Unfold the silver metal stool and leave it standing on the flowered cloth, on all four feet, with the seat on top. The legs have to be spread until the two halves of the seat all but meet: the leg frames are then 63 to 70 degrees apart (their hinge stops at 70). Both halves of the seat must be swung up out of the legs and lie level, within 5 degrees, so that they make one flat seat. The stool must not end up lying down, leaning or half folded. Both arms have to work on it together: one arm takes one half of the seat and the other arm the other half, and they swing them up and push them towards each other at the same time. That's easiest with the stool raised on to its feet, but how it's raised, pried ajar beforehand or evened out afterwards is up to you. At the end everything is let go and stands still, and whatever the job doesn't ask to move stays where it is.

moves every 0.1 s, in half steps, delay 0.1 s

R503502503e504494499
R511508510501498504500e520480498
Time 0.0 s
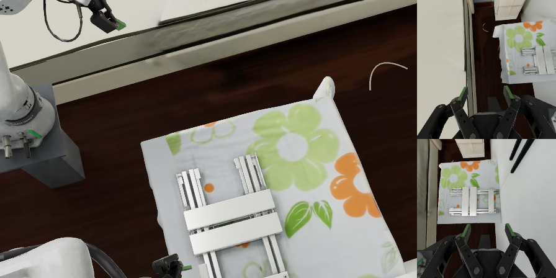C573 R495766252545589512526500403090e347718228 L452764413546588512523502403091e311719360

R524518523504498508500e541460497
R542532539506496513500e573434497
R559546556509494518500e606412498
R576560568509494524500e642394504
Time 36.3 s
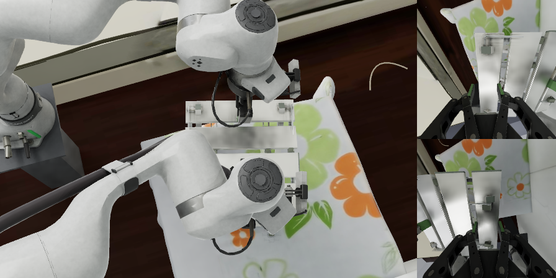C573 R521771301501599511499511401056e411692245 L522772354499600491501491400061e403699371

L493522489492504499500
L492518487492504499500
L492518485492504499500
L492516485492504499460
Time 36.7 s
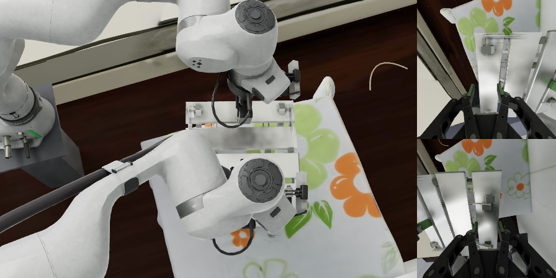C573 R521771301501599511499511401056e411692245 L522773353499600491500491400061e403699371

L492516485492504499460
L492516487492504499460
L491516490493504502460
L491514495494504500461
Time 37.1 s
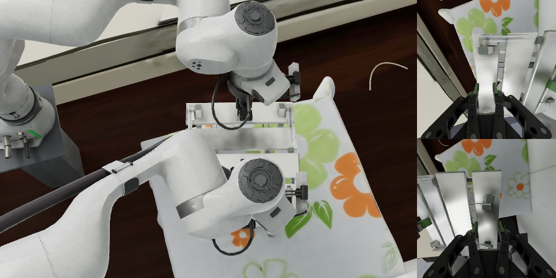C573 R521771301501599511499511401056e411692245 L522773352500599490500490401034e403699371

L492508497496502501470
L494502500497500501480
L495498503498500499490
L497494501
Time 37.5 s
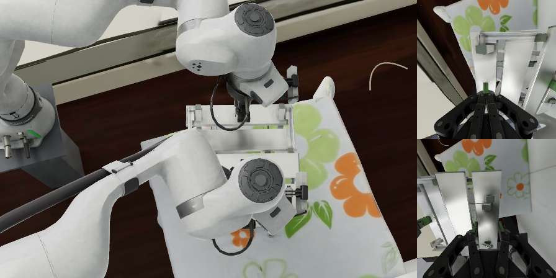C573 R521771301501599511499511401056e411692245 L521775351499599488499488401001e403699371

L497492501
L500492500
L501492498
L503494499
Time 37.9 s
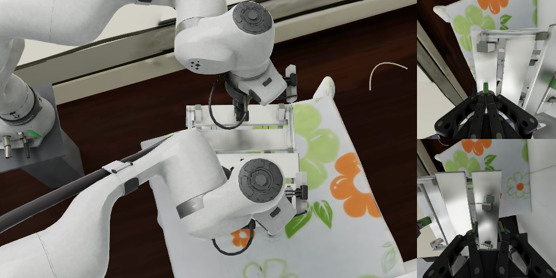C573 R521771301501599511499511401056e411692245 L521775352499599487499487401000e402699371

L503496499
hold
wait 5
L501488503496500501500
L503476505491500501500
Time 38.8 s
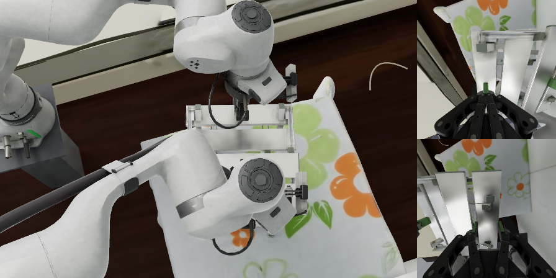C573 R521771301501599511499511401056e411692245 L521774351500599487499487401000e402699372

L501466515477500501540
L501460523463500502540
L496464537454502504540
L495470545450502504540
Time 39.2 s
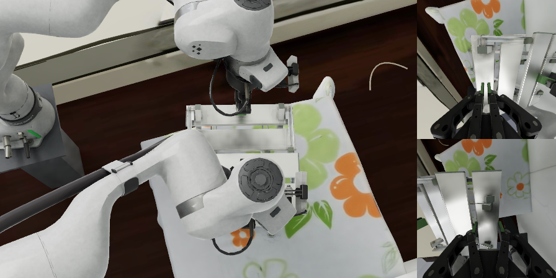C573 R521771301501599511499511401056e411692245 L522771352501596474499474404016e402698373

L495480545450502504533
L495488540448504504524
L498502537448504504516
L499514535448504504506
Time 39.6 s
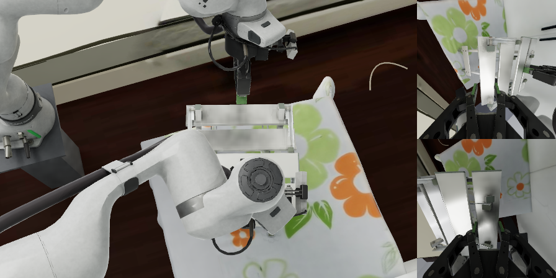C573 R521771301501599511499511401056e411692245 L522766359501586448499448414051e403699378

L500522532450504504500
L499526529449504506500
L500528525447504505500
L499528521448504504500
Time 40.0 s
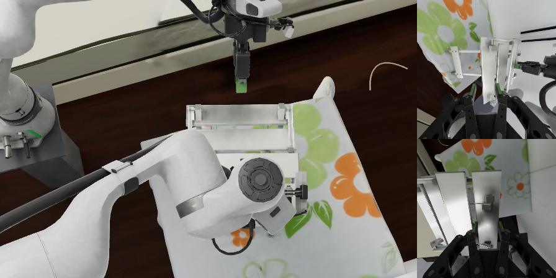C573 R521771301501599511499511401056e412692245 L522768364501568427499427432054e408701382

L501530517446504503500
L500530513446504503500
L499528504446504505500
L498528499446504505500
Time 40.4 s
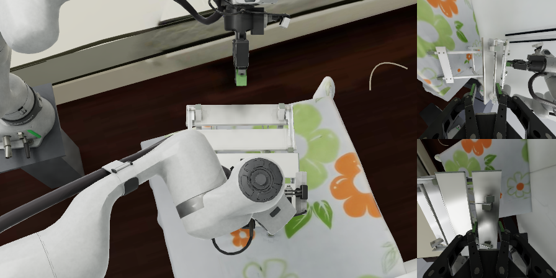C573 R521771301501599511499511401056e412692245 L522772367501546411499411454054e415706387

L497524490444506502500
L496522486444506502500
L497520478444506502500
L496518473446504503500
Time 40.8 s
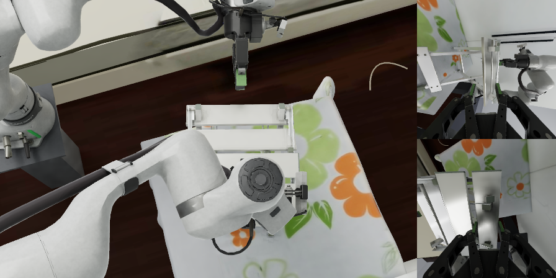C573 R521771301501599511499511401056e412692245 L522775366500521402499402479054e422712391

L495514460461504502500
L493512451476504502500
L491502444487504502500
L490494442493504502500
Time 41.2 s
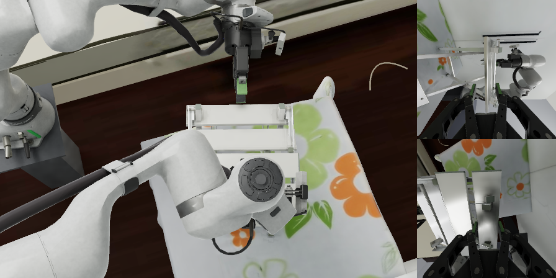C573 R521771301501599511499511401056e412692245 L523779360500503400499400497054e427717392

L492494449
L493496458
L493486472
L492476485
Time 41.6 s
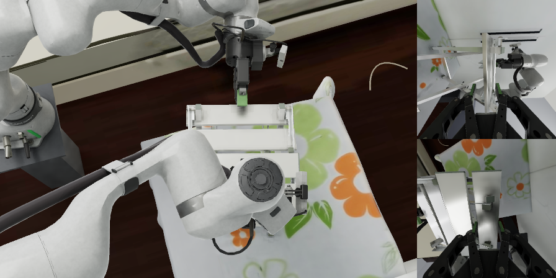C573 R521771301501599511499511401056e412692245 L523778353498501400499400499054e427717391

L492464493
L493454496
L493450496500498506490
L493448496500498506490
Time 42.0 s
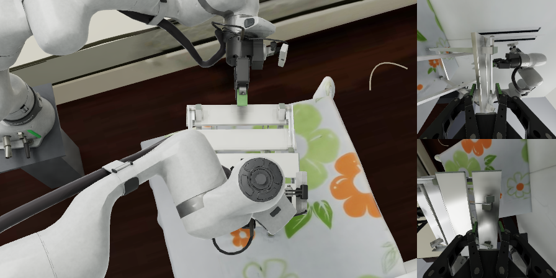C573 R521771301501599511499511401056e412692245 L522774352498501400497400499053e426715390

L491452495499500508478
L490448492497502508486
L491448490497502508474
L489450488498502506484
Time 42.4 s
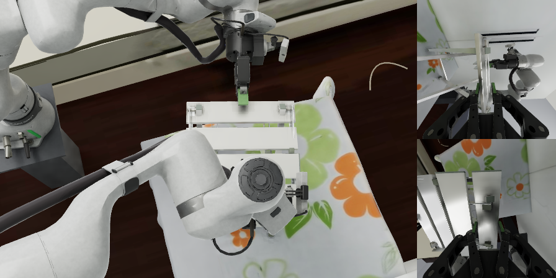C573 R521771301501599511499511401056e412692245 L523770353500502400497400498031e424714390

L489458488496502505470
L490464486496502507478
L490470486496502507487
L490472486496502507489
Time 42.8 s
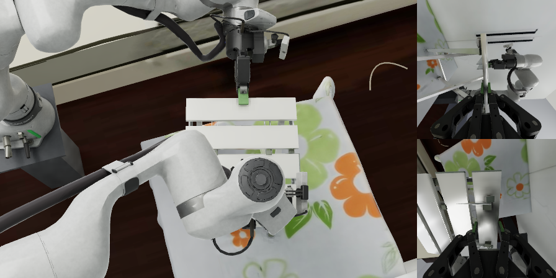C573 R521771301501599511499511401056e412692245 L523768353500502400497400498011e423713390

L490472486496502507489
L490472486496502507489
L490476486496504505490
L489482488
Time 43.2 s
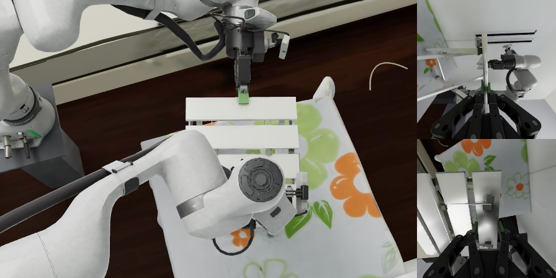C573 R521771301501599511499511401056e412692245 L523767353500502400498400498011e422712390

L491488489
L491492489
L491496489
L493498489
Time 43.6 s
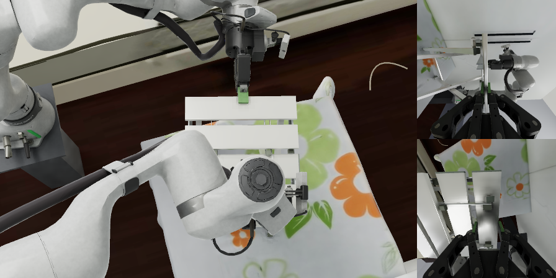C573 R521771301501599511499511401056e412692245 L523765353500501400499400499011e421712391

L493498489
L493498489
L493500489
L493500489
L493500489
L493500489
L492500491
L492500491
L492500491
L492500491
L492500491
R499496502498500499490 L494500492
R499492502496500499490 L497500495
R499484502492500499490 L499500497
R499478502487500500490 L501500498
R497476503487502500490 L502500501
R498476506487502500490
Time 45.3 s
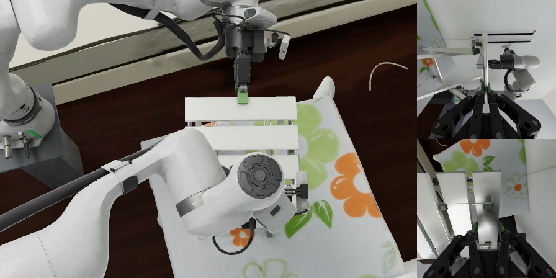C573 R521770300501600508499508400056e412692245 L522765352500501400500400499011e421711391

R498476506487500502490
R500474506487500502490 L503500503
R500476506487500502490 L503502503
R502476507489500502490 L503502503
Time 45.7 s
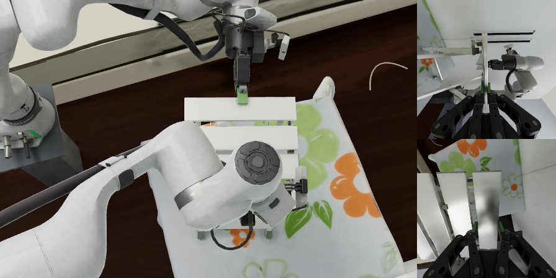C573 R521768300502600503499503400056e412692246 L522764352499500400500400500011e421711391

R502482507491500501490 L505502504
R502486507493500502490 L505502504
R503490505 L506502502
R501492504 L504504501
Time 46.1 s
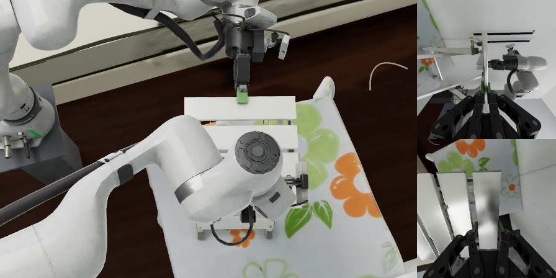C573 R521766300502600500499500400056e413692247 L522764352499500400500400500011e421712391

R501492504 L504504501
R501492504 L504506501
R499494504 L502506501
R499496504 L502506501
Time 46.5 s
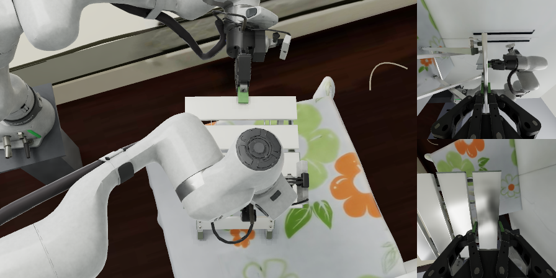C573 R521766300501600499499499400056e413692247 L522764353498500400500400500011e422712391

L500506500
L500506500
L500506500
L500506500
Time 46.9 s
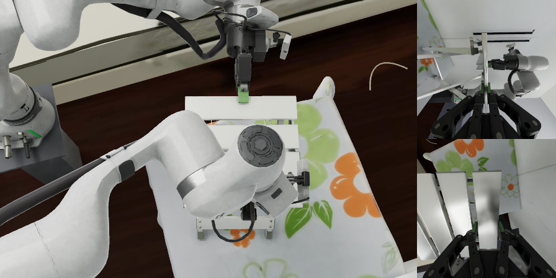C573 R521765301501600498499498400055e414692247 L522764353498500400500400500011e422712391

L500506500
R500502500500500500514 L500504500
R498500499 L500502500
hold
R500498494501502498496
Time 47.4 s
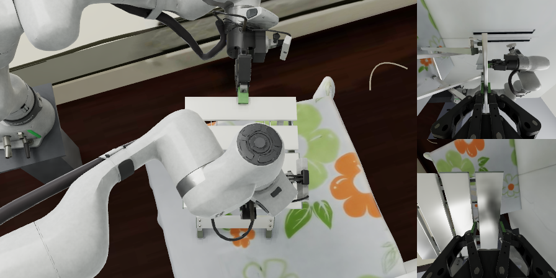C573 R521765302501600498500498400065e414692247 L522764352497500400500400500011e422712391

R506496483500504500488 L501502509
R508494477500504500490 L501502509
R506486477 L501502509
R506482477 L501502509
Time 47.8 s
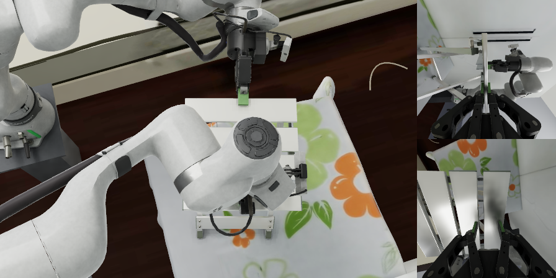C573 R520764304502600498501498400057e414692248 L522764351497500400500400500011e422712391

R506470477 L501502509502496501540
R506460477 L501502509502496501540
R506446475 L500500506500498500539
R506436475 L499500504500498500530
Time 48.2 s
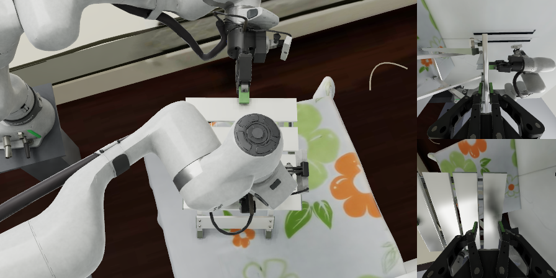C573 R520759303502600498501498400058e414692248 L523764352498500400500400500025e422712391

R507434473500504500533 L499498510500500500531
R508434469500504500533 L498498518500500500522
R509444467500504500529 L497498541500500500540
R510456465500504500520 L496500556500500500535
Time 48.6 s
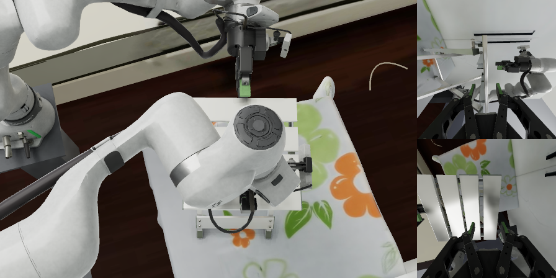C573 R520749303502600498501498400075e414692248 L523764354499501400500400499059e422712391

R511472468499504502510 L493500551500502500530
R510484470 L492502548499504502525
R512492470 L493506540499506502516
R513496473 L494508536499508502507
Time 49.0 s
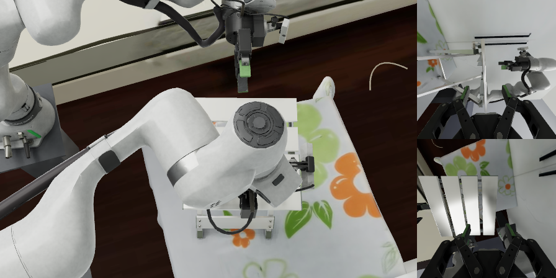C573 R519743302502600498500498400090e414692248 L523763362502501400499400499088e422713394

R513498473 L495510532499508502500
R513498473 L495510526499508504500
R513500473 L496510518499508504500
R513502473 L495508515499508504500
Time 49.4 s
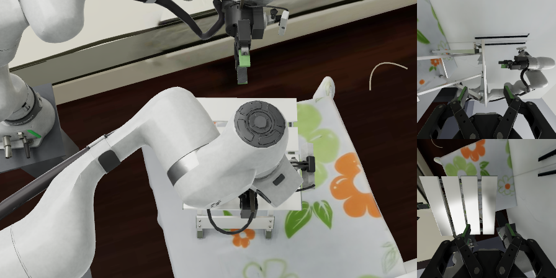C573 R519742302502600498500498400090e414692248 L523763367502501400498400499091e422714396

R513504473 L494508517499508504500
R513504473 L494506519499508504500
R512504477 L494508523499508504500
R508502484 L494508517499508504500
